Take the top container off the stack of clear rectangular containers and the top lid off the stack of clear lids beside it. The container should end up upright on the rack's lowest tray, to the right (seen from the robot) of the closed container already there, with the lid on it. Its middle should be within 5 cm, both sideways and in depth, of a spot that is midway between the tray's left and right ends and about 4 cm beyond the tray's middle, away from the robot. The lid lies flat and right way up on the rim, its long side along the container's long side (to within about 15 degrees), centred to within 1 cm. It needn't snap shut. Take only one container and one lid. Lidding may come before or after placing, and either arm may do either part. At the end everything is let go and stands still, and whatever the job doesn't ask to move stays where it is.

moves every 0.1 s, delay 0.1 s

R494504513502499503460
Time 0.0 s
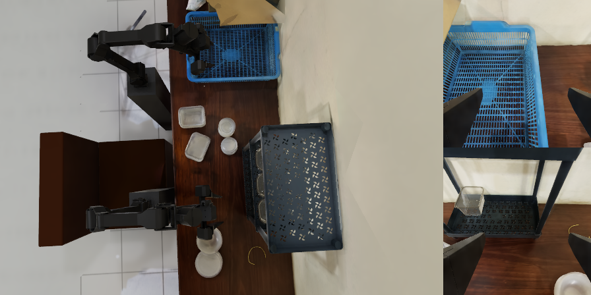C584 R503768221580561503506498400086 L494774373574567504504501400086

R488507527505498506460
R482511542507496510465
R479514549507496512487
R476515554505495513506
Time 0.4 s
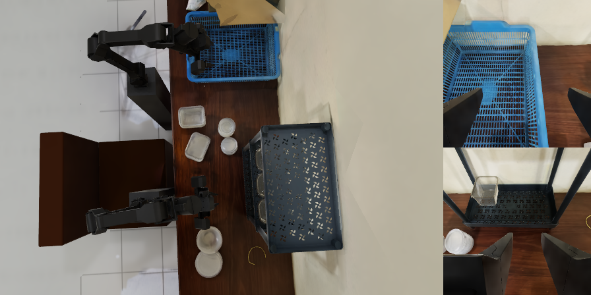C584 R497771233573568511510505401033 L494774373574567504504501400086

R475517556504495514500
R475515557503495513500
R475515558501496512500
R475516558499497511500
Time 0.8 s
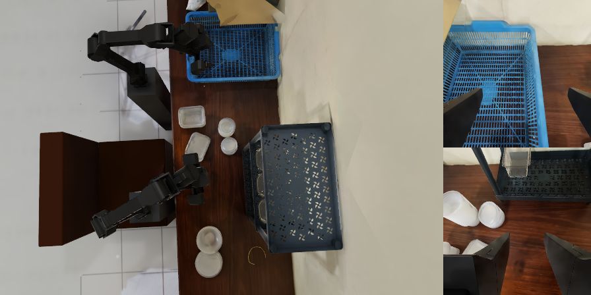C584 R487778256558580518515511402035 L494774373574567504504501400086

R475517557498497510500
R476517556497498508500
R476516556496499507500
R476518556495501505500
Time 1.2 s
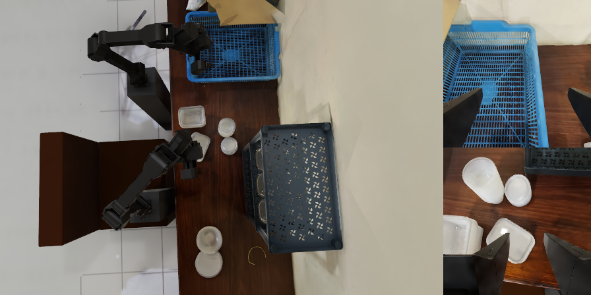C584 R477785278546587516517509402035 L494774373574567504504501400086

R476519556495502504500
R477522555496502502500
R477524554496503501500
R479524550497503500500
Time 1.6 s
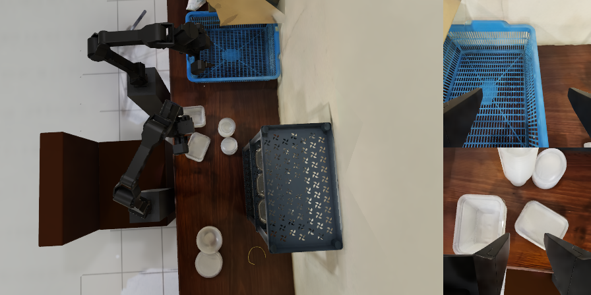C584 R467794300542590508514502401035 L494774373574567504504501400086

R480525547497504500500
R485521537498503499500
R488517529498502499500
R494508515
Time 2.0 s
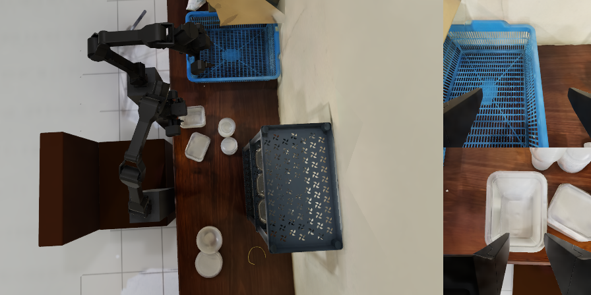C584 R459804317543590502510497401035 L494774373574567504504501400086

R498501505
hold
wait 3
R510505501
R519511501
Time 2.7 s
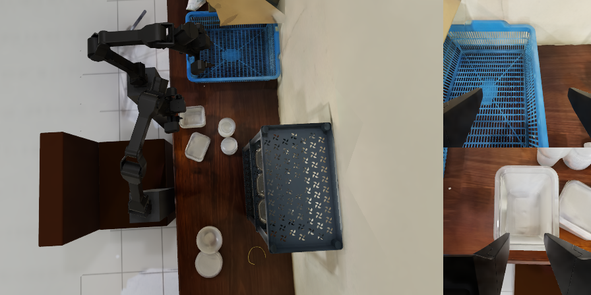C584 R459806319544590501509496400035 L494774373574567504504501400086

R526516500500501500500
R525518500
R522521501
R519524501
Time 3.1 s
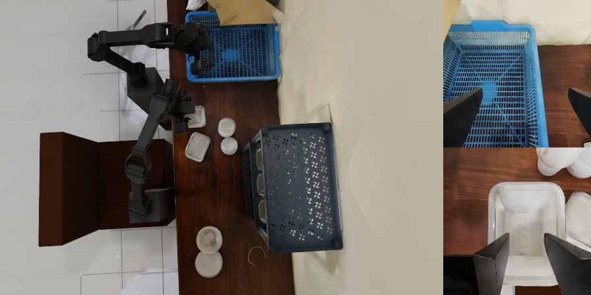C584 R468812320544590500508497400035 L494774373574567504504501400086

R514523500
R509521500
R504512500
R501505500
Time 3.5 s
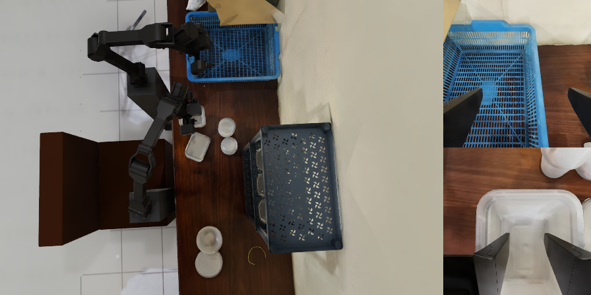C584 R473820320544590500508497400035 L494774373574567504504501400086

hold
hold
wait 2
R501499500500501499533
R500500500500500499533
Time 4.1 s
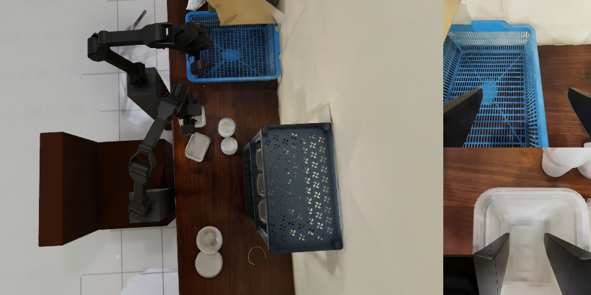C584 R473821320544590500508496400041 L494774373574567504504501400086

R501499500500500500519
R500500500500500500512
R500499501501500500512
R500500500500500500512
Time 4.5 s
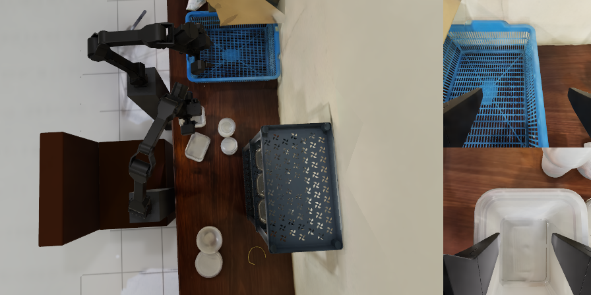C584 R473821320544590500508497400055 L494774373574567504504501400086

R500501500500500500512
R500500501501500500512
R500501500500500500512
R500500499500500500512
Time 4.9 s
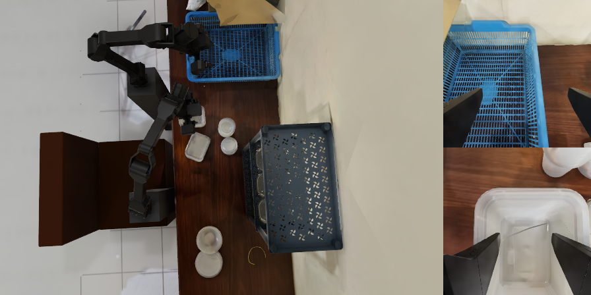C584 R473821320544590501508497400055 L494774373574567504504501400086

R500491500500500500512
R500483500500500500512
R499472501501500500512
R500467500501500500512
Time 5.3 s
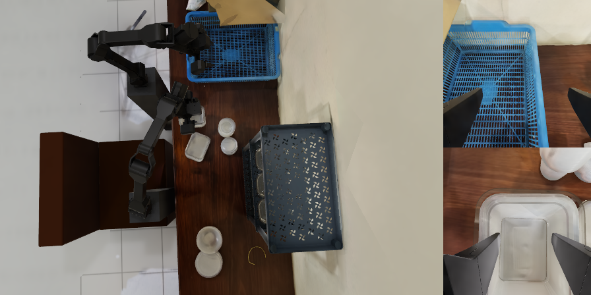C584 R473817320544590501508497400055 L494774373574567504504501400086

R499457494504500498512
R497451489507499497512
R503454472508497497512
R509458458508495497512
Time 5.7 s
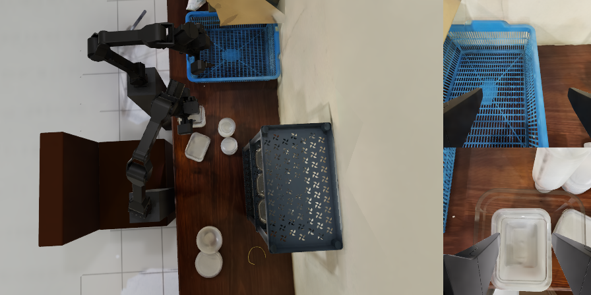C584 R473799317546589507509503400055 L494774373574567504504501400086

R517471445506494497512
R521480441505493497512
R525489439503494495512
R526492439503495493512
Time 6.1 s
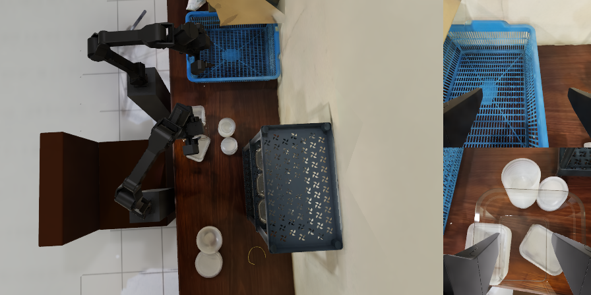C584 R480787295548586519517512402055 L494774373574567504504501400086

R529497440502497491512
R531502440501498490512
R533508442500499488512
R535511443499499487512
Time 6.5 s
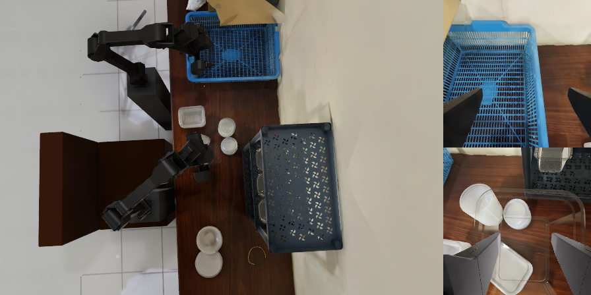C584 R493786271557578524522513403055 L494774373574567504504501400086

R535515447497499486512
R534517451496499486512
R530516459495499488512
R527515464495499489512
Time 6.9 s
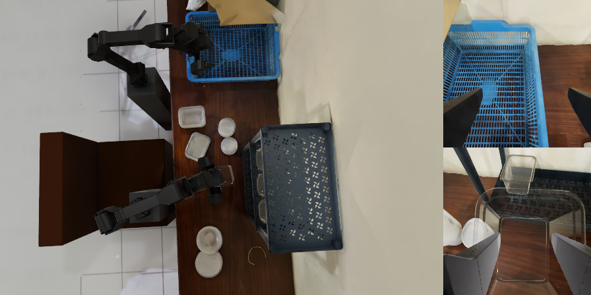C584 R507792251571567522526505403055 L494774373574567504504501400086

R521512473495498491512
R517512477495499493512
R509506488497499496512
R502503496499500499512
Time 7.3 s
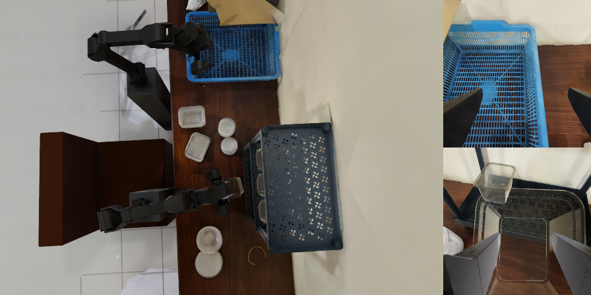C584 R515797240578560520527496404055 L494774373574567504504501400086

R500500501500500500512
R500500501500500500512
R499500500500500500512
R500501500500500500512
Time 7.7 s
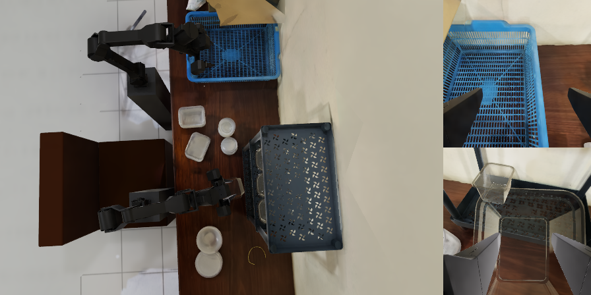C584 R515797240578560520528496404055 L494774373574567504504501400086

R500500499500500500512
R499500500500500500512
R500500500500500500512
R511502501500500499512
R522505502500500499512
R531508502501500499512
R536508502501500499512
R540511503500499498512
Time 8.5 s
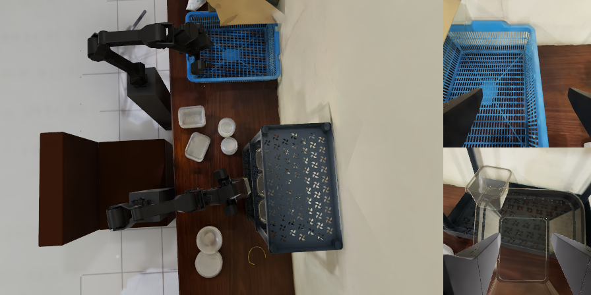C584 R524800240578559520527497404055 L494774373574567504504501400086

R542513502500499498512
R541516502500499498512
R540516503501500497512
R534518503501500497512
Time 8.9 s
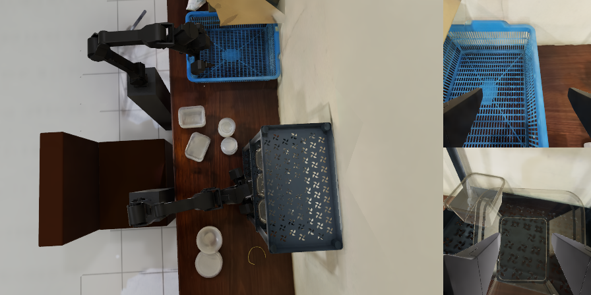C584 R541806242580557521528496404055 L494774373574567504504501400086

R530518502501500497512
R523515502500500499512
R519515501500500500512
R513513501500499502512
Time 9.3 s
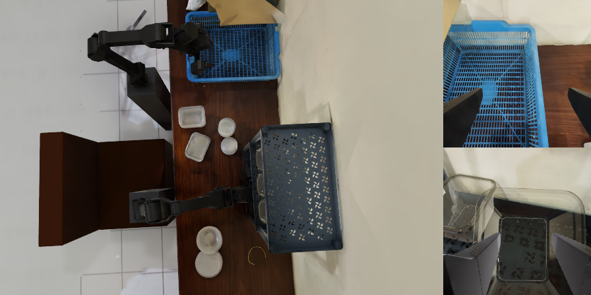C584 R552813242581554521527496404055 L494774373574567504504501400086

R509512500499500502512
R505504500499500501512
R502502500500500501512
R500501500500500500512
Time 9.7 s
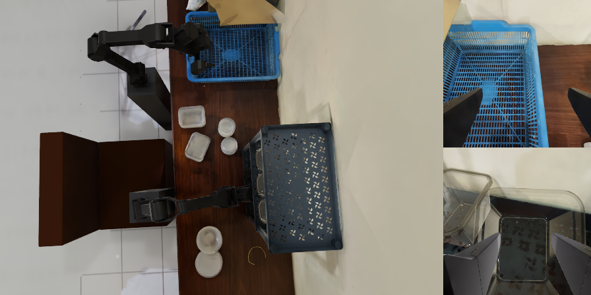C584 R555817243580556521528496404055 L494774373574567504504501400086

R500501500500500500512
R500501500500500500512
R499501500500500500512
R500500500500500500512
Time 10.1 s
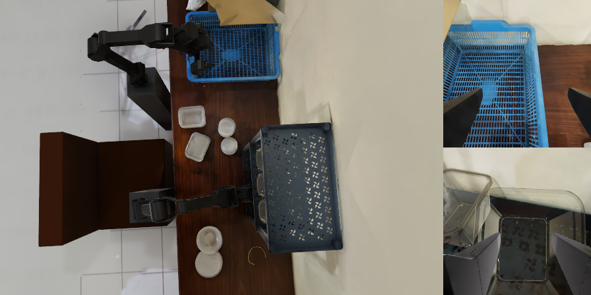C584 R555817243580556521528496404055 L494774373574567504504501400086

R500503499500500501496
R500503500
R500503500
hold
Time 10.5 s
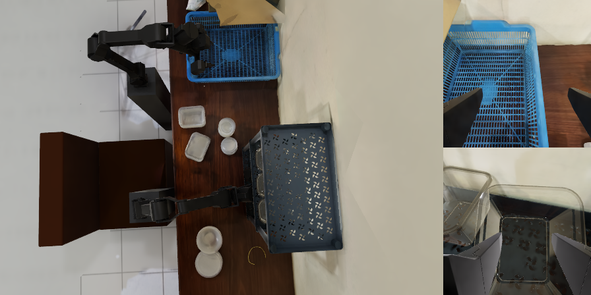C584 R555817243580556521528497404051 L494774373574567504504501400086

R501492500502501497500
R502483501504501495500
R490483500503502498500
R477486500502502501500
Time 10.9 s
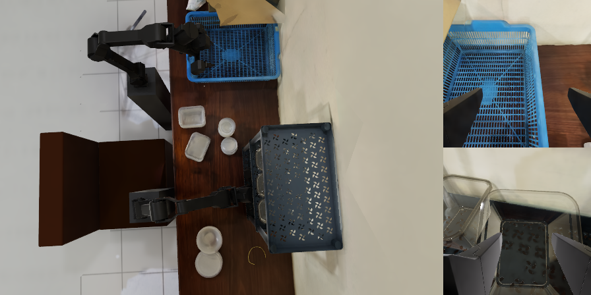C584 R555814243582553522527498404051 L494774373574567504504501400086

R464489500501501504500
R457491499500501506500
R448487498499500508500
R442485497499500509500
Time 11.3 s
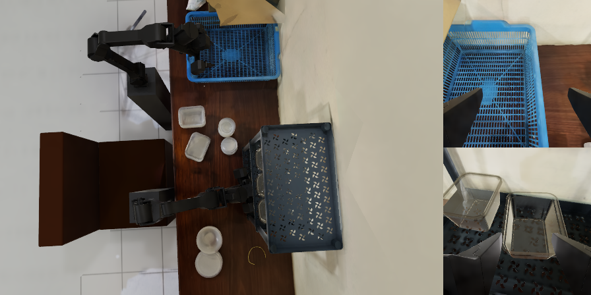C584 R540809242579558521525500403051 L494774373574567504504501400086

R438485503503502511500
R436488509507504514500
R436495519513508519500
R437500525517511522500
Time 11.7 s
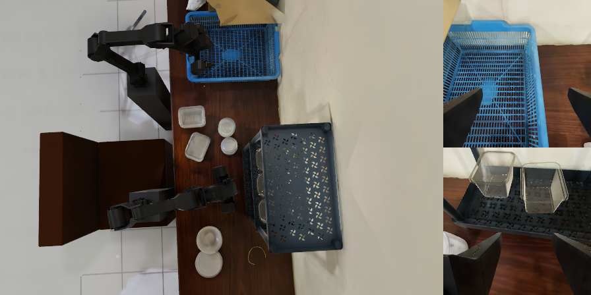C584 R515802244569569521521510403051 L494774373574567504504501400086

R440505532519515525500
R442508536519517527500
R445513538516517528500
R446514539513518528500
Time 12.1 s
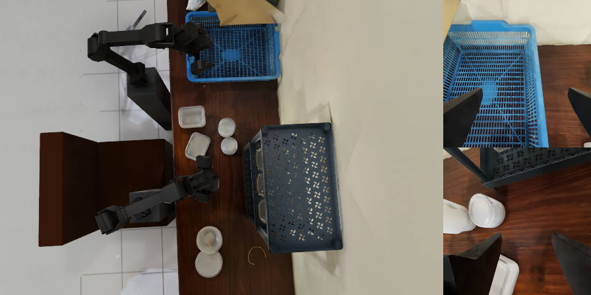C584 R491804256547584527491535407051 L494774373574567504504501400086

R454523536508516525500
R462530533504514521500
R473533527502512516500
R479533524501510513500
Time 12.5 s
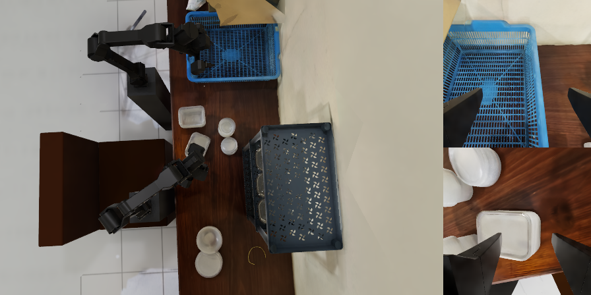C584 R473814270524593526460534415051 L494774373574567504504501400086

R486528518500508510500
R488524515499506508500
R493513509500503504500
R498504503
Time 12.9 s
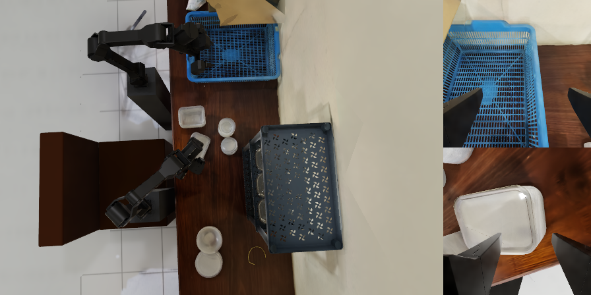C584 R467824276515596523447527420051 L494774373574567504504501400086

hold
hold
hold
R500502500500500500534
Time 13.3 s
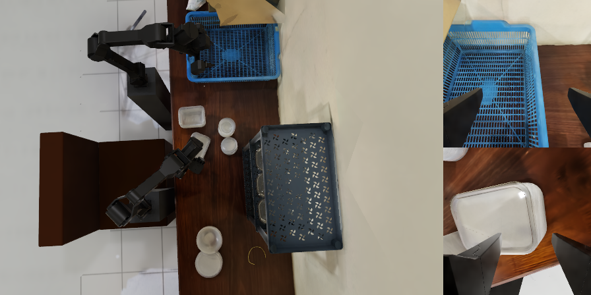C584 R467825277514596523447527420051 L494774373574567504504501400086

R501504500500500500534
R500505500500500500521
R500504500
R500504500
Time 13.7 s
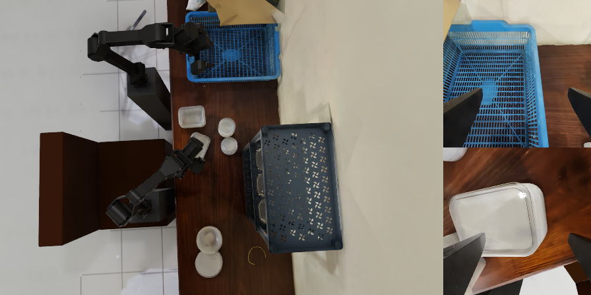C584 R467826277514596523447527420086 L494774373574567504504501400086

R500504500
R500506499
R500504500
R500504500
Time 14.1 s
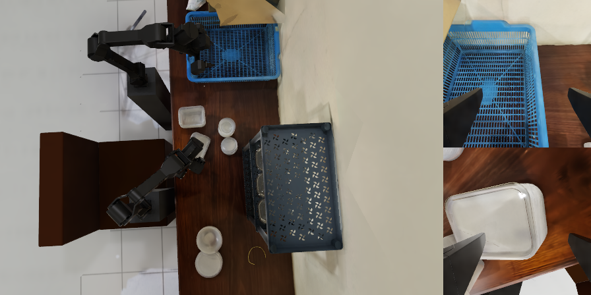C584 R467827277514596523447527420085 L494774373574567504504501400086

R500505500
R500505500
R500504500
R500504500
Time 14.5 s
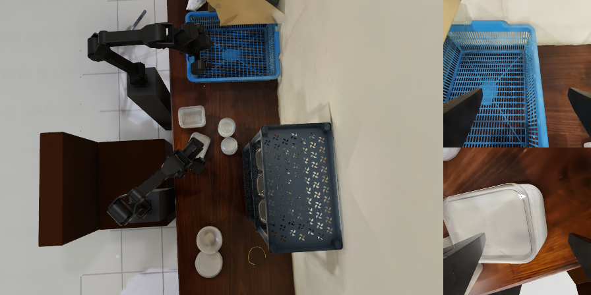C584 R467829277514596523447527420085 L494774373574567504504501400086

R500504500500500499500
R500505500
R500504501
R500504500
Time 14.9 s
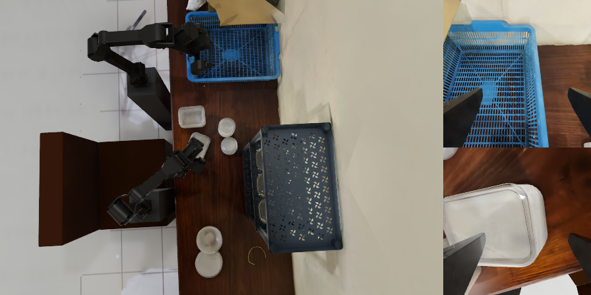C584 R467830277515596524447528420085 L494774373574567504504501400086

R500505499
R500504499
R500503500
R500504499
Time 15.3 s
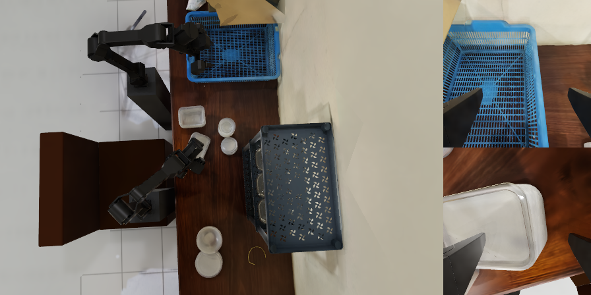C584 R467831277515596524447528420085 L494774373574567504504501400086

R500505499
R500505500
R500504500
R500500500
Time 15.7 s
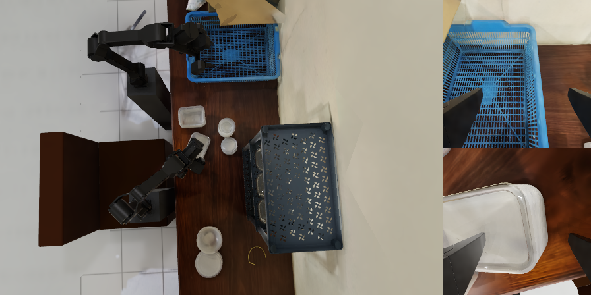C584 R468833277515596524447528420085 L494774373574567504504501400086

R500500500
hold
hold
hold
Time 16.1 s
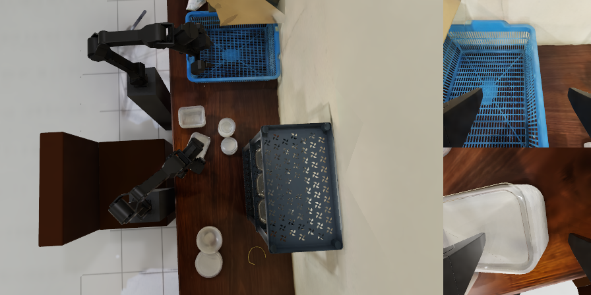C584 R468833277515596524447528420085 L494774373574567504504501400086

R498502498
R499502497
R496502493
R492502490
R491502486
R491501486
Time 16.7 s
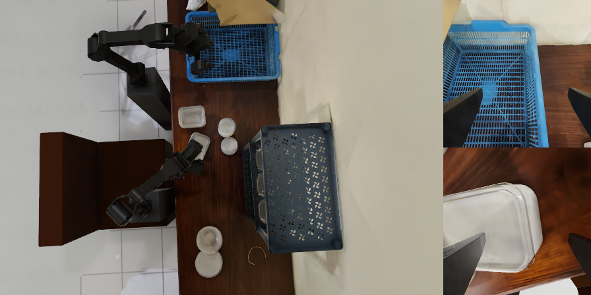C584 R466833275516596524447529420086 L494774373574567504504501400086

R492502488
R493501490
R496500494504500498500
R498498497507501496500
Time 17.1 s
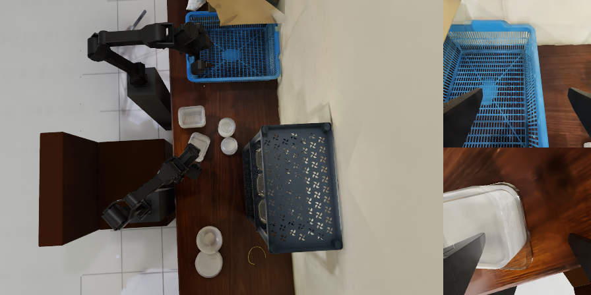C584 R464833270516596525447529421086 L494774373574567504504501400086

R501493501517502490500
R504486505526503484500
R505484506533502479500
R505482507535501477500
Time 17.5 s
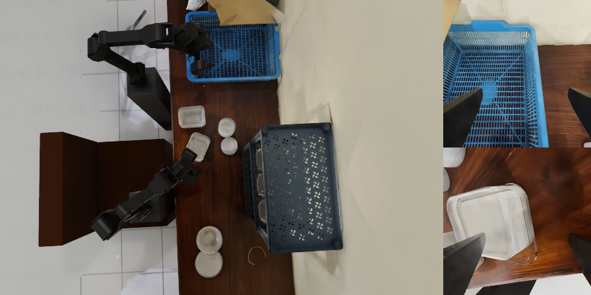C584 R464830271531582548452557433086 L494774373574567504504501400086

R504484507531499478500
R503485508527498479500
R502489507517498485500
R501492505510499491500
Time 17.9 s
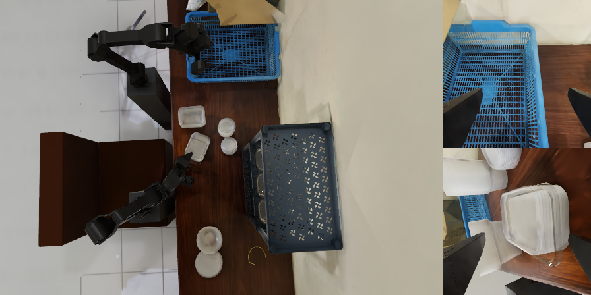C584 R467824275550544575474590464086 L494774373574567504504501400086

R501494503504499496500
R500497500
R500498500
hold
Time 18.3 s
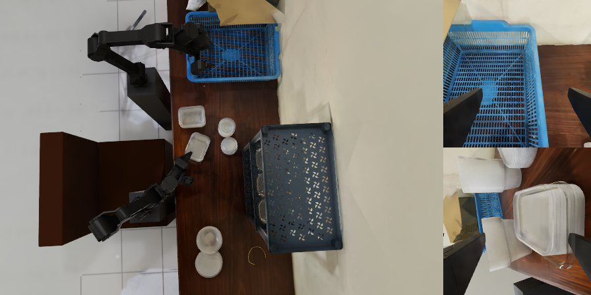C584 R467822276551538577478593469086 L494774373574567504504501400086

hold
hold
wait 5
R500499500500500500460
R500500500500500500460
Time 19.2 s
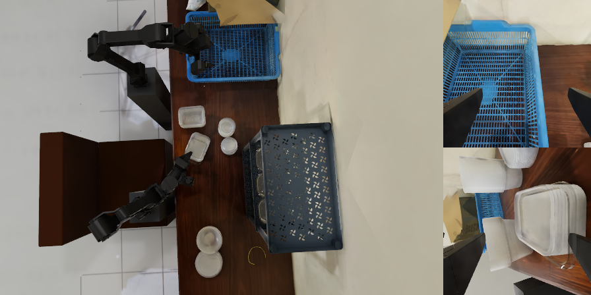C584 R467822276551537578478593470078 L494774373574567504504501400086

R500500500500500500460
R500500500500500501460
R501500500500500500472
R499501500500500500484
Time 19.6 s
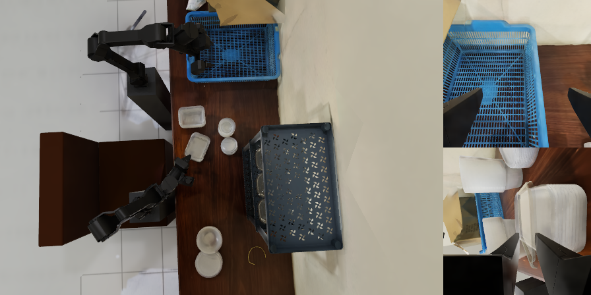C584 R467822276551537578478593470009 L494774373574567504504501400086

hold
hold
hold
hold
